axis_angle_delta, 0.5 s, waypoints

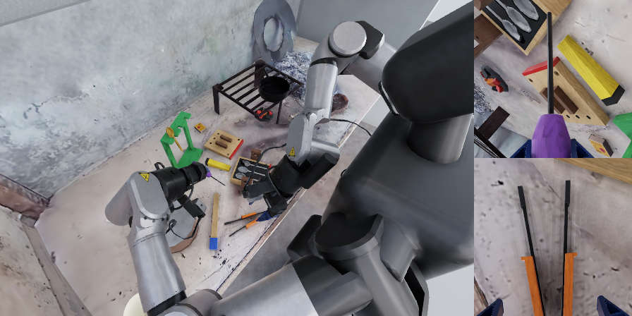R 229 150 86, 20 44 -88, 89 -45 -3, 56. L 427 188 156, 13 -73 -67, 48 64 -60, 22. Camera 106 382 750, 38 -43 -82, -74 -67 0

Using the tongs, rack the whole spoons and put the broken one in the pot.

right position: 1.0 2.4 -6.4; rotation: 0.82 -0.52 0.22 12.0; gripper: 5.6
left position: 0.0 0.0 0.0; rotation: 0.83 -0.18 0.52 0.1; gripper: 0.0
